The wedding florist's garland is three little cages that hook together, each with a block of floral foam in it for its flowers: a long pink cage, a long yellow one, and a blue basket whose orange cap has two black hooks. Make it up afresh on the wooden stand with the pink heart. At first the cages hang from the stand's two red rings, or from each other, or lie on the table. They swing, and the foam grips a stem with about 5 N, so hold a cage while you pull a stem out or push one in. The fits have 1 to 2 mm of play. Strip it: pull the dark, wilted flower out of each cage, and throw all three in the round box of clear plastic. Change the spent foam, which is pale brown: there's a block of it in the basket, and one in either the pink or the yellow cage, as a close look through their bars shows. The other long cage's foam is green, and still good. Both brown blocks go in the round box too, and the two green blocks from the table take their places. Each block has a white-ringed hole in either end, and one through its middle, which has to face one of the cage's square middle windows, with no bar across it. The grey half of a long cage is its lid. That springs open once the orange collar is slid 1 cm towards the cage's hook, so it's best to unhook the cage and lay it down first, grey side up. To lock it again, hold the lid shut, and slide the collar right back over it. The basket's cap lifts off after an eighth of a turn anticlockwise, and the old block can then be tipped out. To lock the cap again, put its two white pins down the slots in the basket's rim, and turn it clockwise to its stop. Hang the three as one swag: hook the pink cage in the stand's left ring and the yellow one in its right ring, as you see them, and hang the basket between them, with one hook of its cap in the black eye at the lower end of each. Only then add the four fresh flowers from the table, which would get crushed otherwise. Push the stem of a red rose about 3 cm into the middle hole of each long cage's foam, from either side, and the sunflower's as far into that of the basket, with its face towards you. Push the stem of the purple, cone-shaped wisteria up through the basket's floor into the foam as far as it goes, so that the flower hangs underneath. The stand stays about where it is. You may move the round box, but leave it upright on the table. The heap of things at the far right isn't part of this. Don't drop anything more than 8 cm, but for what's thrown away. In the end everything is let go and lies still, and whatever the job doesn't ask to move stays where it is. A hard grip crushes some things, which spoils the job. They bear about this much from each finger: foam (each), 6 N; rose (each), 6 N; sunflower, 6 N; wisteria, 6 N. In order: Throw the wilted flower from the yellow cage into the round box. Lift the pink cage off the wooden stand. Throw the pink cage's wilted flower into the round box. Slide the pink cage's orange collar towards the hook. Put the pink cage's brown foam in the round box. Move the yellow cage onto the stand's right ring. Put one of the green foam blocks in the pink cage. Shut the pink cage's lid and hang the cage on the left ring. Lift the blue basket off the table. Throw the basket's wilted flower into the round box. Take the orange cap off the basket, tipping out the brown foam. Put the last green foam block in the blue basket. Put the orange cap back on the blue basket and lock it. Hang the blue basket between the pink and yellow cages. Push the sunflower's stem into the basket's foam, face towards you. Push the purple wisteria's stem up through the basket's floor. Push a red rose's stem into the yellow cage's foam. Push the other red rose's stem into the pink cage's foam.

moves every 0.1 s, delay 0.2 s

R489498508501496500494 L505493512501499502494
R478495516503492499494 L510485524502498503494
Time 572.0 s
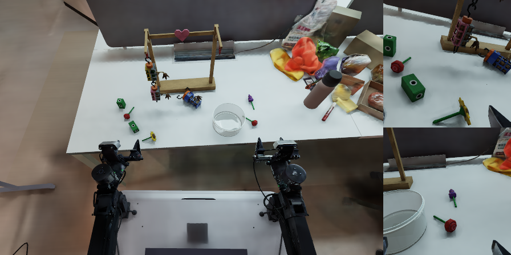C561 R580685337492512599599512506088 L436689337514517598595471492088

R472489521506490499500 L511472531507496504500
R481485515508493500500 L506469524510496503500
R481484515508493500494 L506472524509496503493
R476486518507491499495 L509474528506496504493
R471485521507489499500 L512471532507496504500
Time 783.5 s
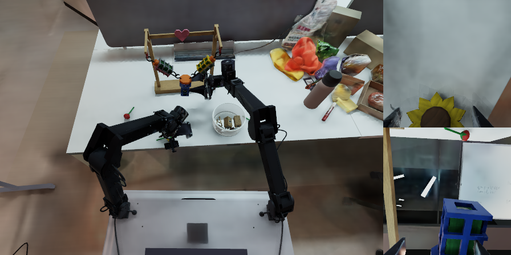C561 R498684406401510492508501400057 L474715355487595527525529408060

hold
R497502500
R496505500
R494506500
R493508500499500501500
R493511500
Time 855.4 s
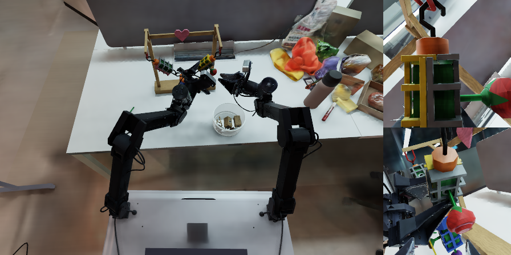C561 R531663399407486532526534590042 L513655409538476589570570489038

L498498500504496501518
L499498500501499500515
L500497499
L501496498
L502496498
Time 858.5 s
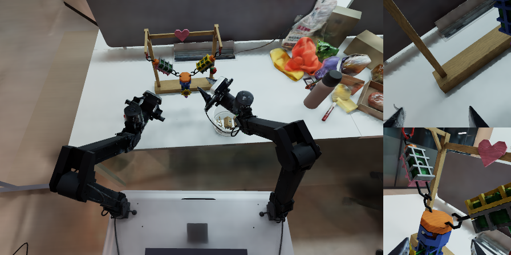C561 R512662390424489564564477573051 L456683386518529594587540471054

R487497503510509494500 L471525493485498495500
R487497505510509494500 L471524493485499494500
R486496505511510494500 L470523493486499494500
R486495505511510494500 L471523493486499494500
R486496505510510494505 L471525493485499495500
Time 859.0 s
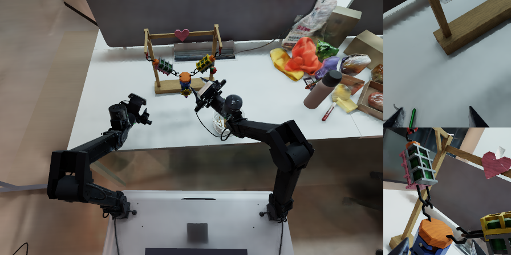C561 R505661390431486571570460559051 L441693383518547587591526467054

R486495506511510494505 L471525492485499495500
R486495506510509494500 L471524491485499495500
R485495507510509494500 L471523490485500495500
R484495507511509494500 L471523490485500495500
R485496507510509494500 L473522490486500495500
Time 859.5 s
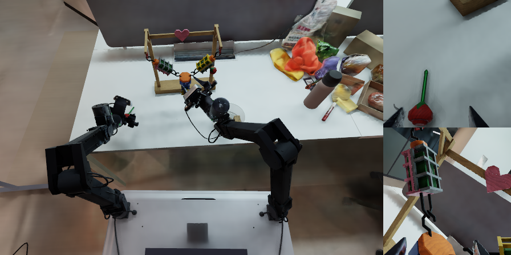C561 R497660392439481577572445543056 L425702380519562576594510468054

R491497504507506496500 L485515491490501496500
R489495506508507496500 L497508494495501497500
R486494508510509495500 L503503496
R484496507509509494500 L503502497
R487496506508507495500 L503502497
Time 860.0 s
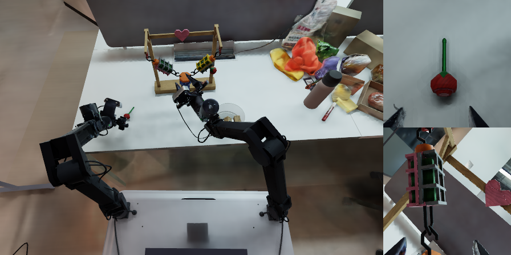C561 R490660395447475581571435526056 L416708378521571567595501469054

R491495506507506497500 L503503498
R493496505505505497500 L503503498
R493496504504504498500 L502502498
R493497504504504498500 L501502498
R493499504504504497500 L500501499
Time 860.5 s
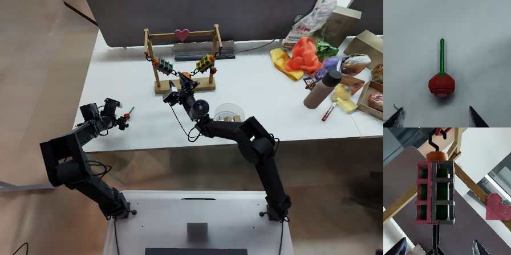C561 R484659397452470582568428513056 L416708378522571567595500469054

R494498503504503497500 L500501499
R496496502504502499500
R498497502
R499498501
R500498500
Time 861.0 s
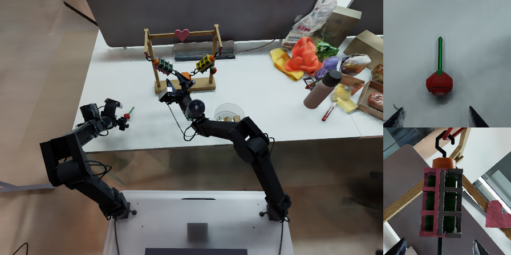C561 R481659399454467583566425507056 L417709377522572566595500468054

R500497500
R500497500
R500498500
hold
hold
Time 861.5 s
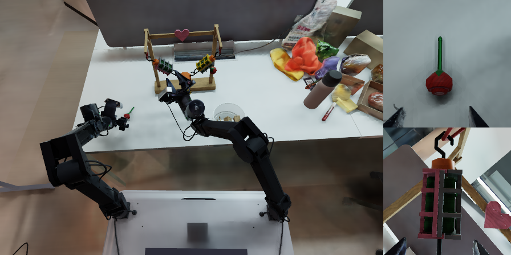C561 R481659399455466582566425506056 L417709377522572566595500468054

hold
R497497505 L503506508500501501496
R495495509500501500500 L505512514
R494496510 L505512516
R496500509 L501508515502500502500
R497502506 L499503510
R497501507499501498500 L499503508501499501488
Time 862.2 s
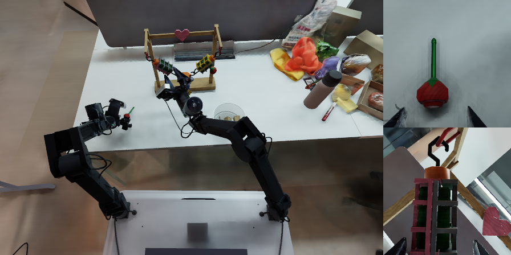C561 R479656401456464582567426504056 L419713381524572565594499466051

R497499509 L499503508501499501488
R497500509 L499504508500499501494
R498500508 L499503508
R498500508499501499500 L499503508
R498500508 L499503507
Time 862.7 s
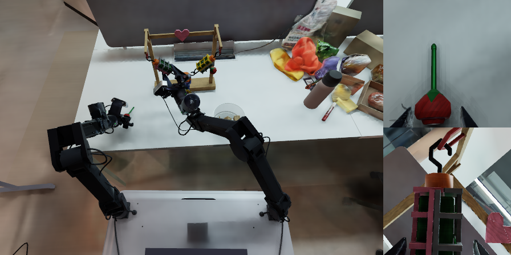C561 R477654404456465582567426504056 L420716384525572565594500465040

R499502506499501499473 L498501505
R500503504499501499473 L498499504
R501503502499501499484 L498498503
R502502502499501499492 L497499503
R502502503499501499492 L497499502
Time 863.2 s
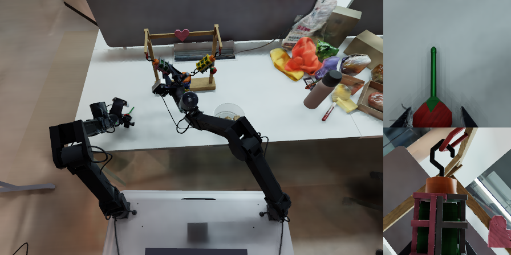C561 R475654405456465583567426504038 L420717385525572565594499465040

R502502503499501499492 L497499502
R501502502499501499463 L498499502
R501502502 L499499501
R501502502
R501502502
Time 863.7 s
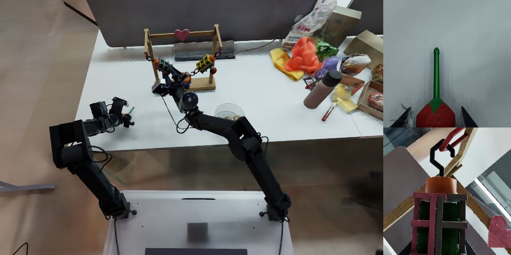C561 R475654405456465583567426504038 L420717386523572565594501466040

R501503501
R501502501
R501502501
R501503501
R501502501
R500502501494495499490
R500503501488490499490
R498504501485486498490
R498504501485485499490
R498505500485485499490
R498505499485485499490
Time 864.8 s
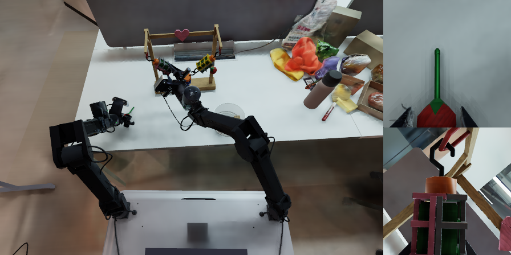C561 R475654405446477581563426521038 L420717386523572566594501466040

R497505499484485499490
R497505499484485500490
R498505499489490500490
R499504499495496500490
R499503500
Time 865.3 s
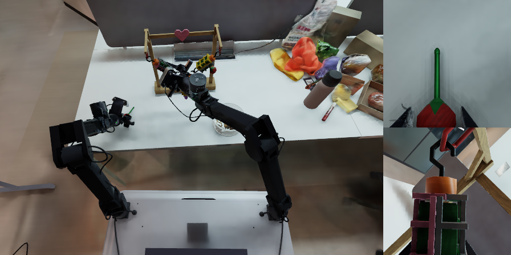C561 R475654405430496571555433550038 L420717386523572565594501466040

R499503500
R499503500
R499503500
R499503500
R500502500
R500502500
R500502500
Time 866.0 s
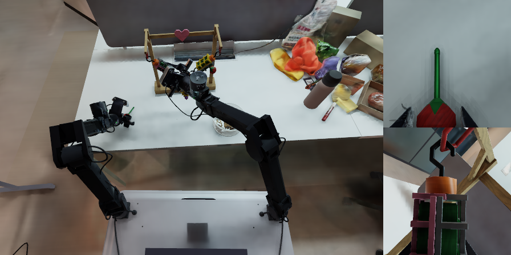C561 R475654405428497570554434553038 L420717386523572565594501466040

hold
L500500500500500500495
L500500501500500500495
L500500500500500500495
L500500500500500500495
L500500500500500500495
L500500500500500500495
L500500500500500500495
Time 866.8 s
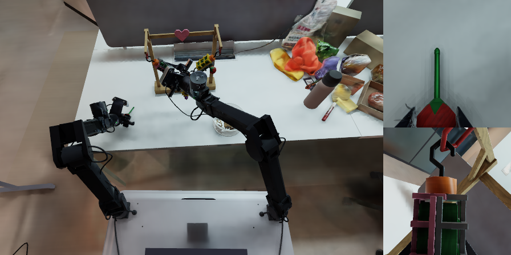C561 R475655405428497570554434553038 L420717386523572565594501466032

hold
hold
hold
L500500500500500500508
hold
hold
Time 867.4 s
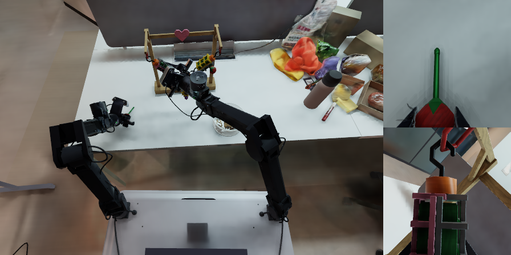C561 R475655405428497570554434553038 L420717386523572565594501466030

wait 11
L500485500
L500470500
L505463501502502497500
L510467499503504494500
L519476497505508487500
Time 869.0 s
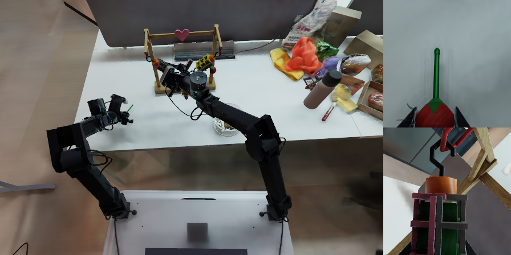C561 R475655405428497570554434553038 L419710386523571566594501466030

L525478499507511483500
L528478500509512482500
L528477500509512482500
L527476500510512482500
L527475500510512482500
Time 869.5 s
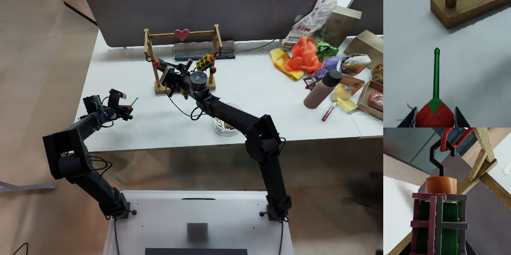C561 R475655405428497570554434553038 L429699386545558569588487454030

L527476500510512481500
L527477500509512481500
L527477499509513481500
L528476498509513482500
L527476498509513482500
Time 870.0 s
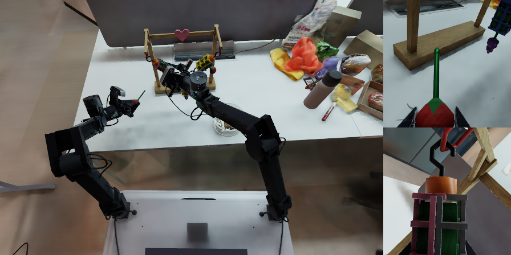C561 R475655405428497570554434553038 L439690387566534567575474440030

L526476498510512482500
L526476498510512482500
L525474497510512482500
L522475499508510486500
L518476501506507489500
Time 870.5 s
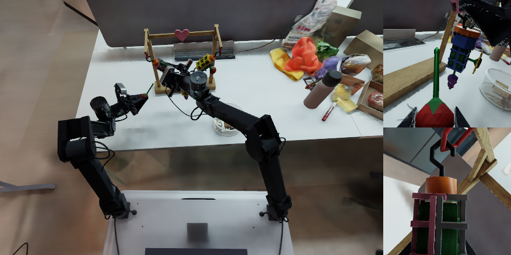C561 R475655405428497570554434553038 L452680388583500555552466422030

L513482504503503494500
L509487507501500497500
L507489510
L507488511
L504492507
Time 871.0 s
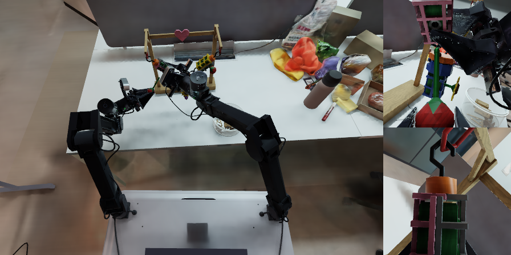C561 R475655405428497570554434553038 L460672389587486547540465415030

L500496504
L499498503
L499498502
L499498502
L499498502
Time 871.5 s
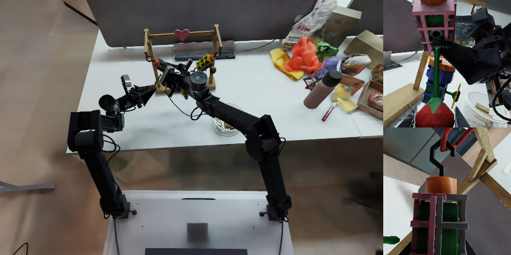C561 R475655405428497570554434553038 L462670391587486547540464415030

L499498502
hold
hold
hold
hold
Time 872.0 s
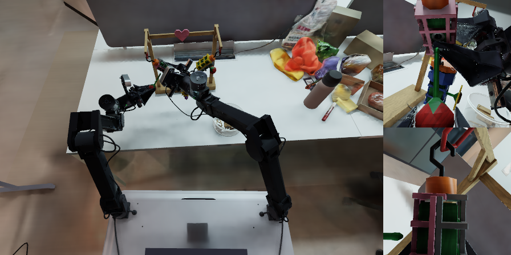C561 R475655405428497570554434553038 L461669391587486548541465416030

L501498501
L503496501
L504494502
L505494503
L503497503
hold
